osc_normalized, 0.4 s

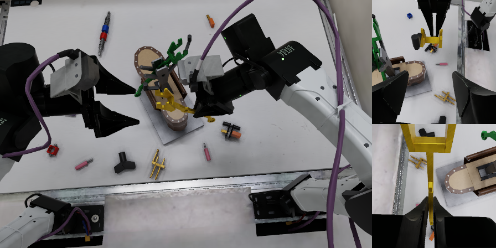R 206 -61 214, -11 81 -58, 99 8 -8, 6. L 202 72 291, 10 -97 -22, -99 -12 8, 68. Camera -30 -28 804, 33 -1 -94, -7 -100 -1

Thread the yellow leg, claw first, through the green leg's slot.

[-0.001, 0.000, -0.002, -0.007, 0.004, 0.004, 1.00, 0.001, 0.003, 0.001, 0.000, 0.000, 0.000, -0.60]
